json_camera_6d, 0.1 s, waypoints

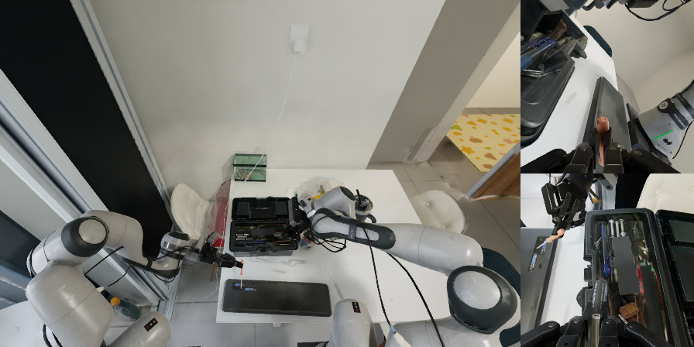R 105 262 1061, -59 55 59, 3 -72 70, 14. L -88 404 1065, 95 30 -4, -2 -6 -100, 10. Camera 1146, 2 -69 -73
{"right": {"position": [0.105, 0.262, 1.061], "rotation": [-0.808, -0.429, -0.403, 0.033, -0.717, 0.696], "gripper": 0.014}, "left": {"position": [-0.088, 0.404, 1.065], "rotation": [0.300, -0.952, 0.054, -0.022, -0.064, -0.998], "gripper": 0.010}}

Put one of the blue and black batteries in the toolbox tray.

{"right": {"position": [0.130, 0.227, 1.091], "rotation": [-0.804, -0.401, -0.438, -0.012, -0.726, 0.688], "gripper": 0.000}, "left": {"position": [-0.088, 0.404, 1.065], "rotation": [0.300, -0.952, 0.051, -0.022, -0.061, -0.998], "gripper": 0.000}}
